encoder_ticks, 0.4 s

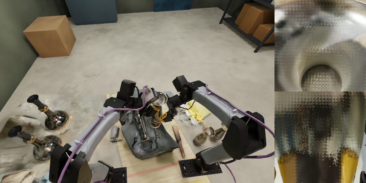R joints 13 87 70 -62 -61 104, 246 -43 544, -11 87 -48, -99 -11 2, 91. L joints -30 78 65 -27 48 31, 250 -35 583, 7 -90 -43, -100 -9 3, 47. Camera -86 77 1118, 64 -4 -77, -10 -99 -3
2199,3033,2845,1343,1356,3235,91,1707,2939,2789,1739,2594,2396,47

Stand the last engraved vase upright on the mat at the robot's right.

2199,3033,2820,1393,1355,3258,88,1707,2939,2789,1739,2594,2396,1
